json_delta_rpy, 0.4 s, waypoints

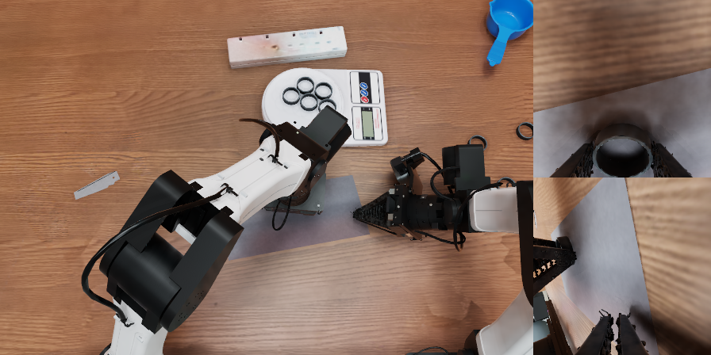R 262 -103 15, 14 84 -52, -9 -52 -85, 0. L 284 11 20, 3 0 -100, -12 -99 0, 30. Camera 21 46 901, 33 1 -94, -2 -100 -1

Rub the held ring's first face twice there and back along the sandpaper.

{"right": {"position": {"x": -8.7, "y": -16.3, "z": -23.4}, "rotation": {"roll": -5.4, "pitch": 1.9, "yaw": -1.6}}, "left": {"position": {"x": 0.6, "y": -70.1, "z": 1.2}, "rotation": {"roll": -3.1, "pitch": 0.8, "yaw": 0.6}, "grip": 0.00}}
